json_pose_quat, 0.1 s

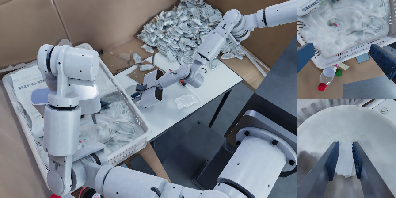R 521 85 23, 55 38 -74, 58 -82 0, 21. L 463 387 317, 9 0 -100, -64 -76 -6, 93. Camera 83 498 985, 34 -41 -85, -77 -64 0
{"right": {"position": [0.521, 0.085, 0.023], "rotation": [0.107, -0.889, -0.282, -0.344], "gripper": 0.021}, "left": {"position": [0.463, 0.387, 0.317], "rotation": [0.016, -0.938, 0.343, -0.043], "gripper": 0.093}}

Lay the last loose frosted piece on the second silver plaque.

{"right": {"position": [0.523, 0.082, 0.025], "rotation": [0.110, -0.887, -0.290, -0.343], "gripper": 0.038}, "left": {"position": [0.463, 0.390, 0.317], "rotation": [0.015, -0.938, 0.344, -0.043], "gripper": 0.094}}
